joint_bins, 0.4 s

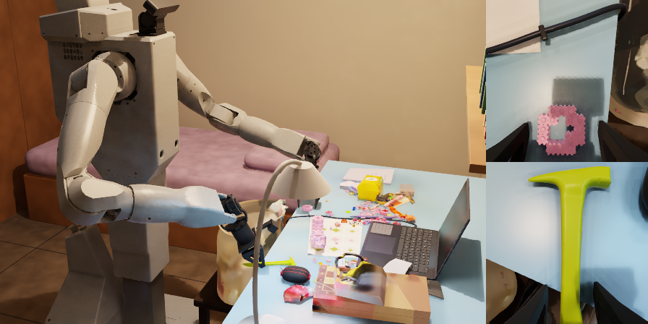R joints -30 -55 64 106 -81 -39 -32, 525 -196 13, 45 18 -87, 38 -92 1, 39. L joints 23 44 -35 -80 -5 13 71, 578 261 14, 4 -53 -85, -100 -9 1, 59. Torso joints -310. Base. Camera 944 -1680 905, -29 89 -34, 95 31 0

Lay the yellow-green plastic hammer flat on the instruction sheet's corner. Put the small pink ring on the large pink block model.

128 128 128 128 127 128 130 92 128 128 128 128 128 128 126 153 128 128 128 128
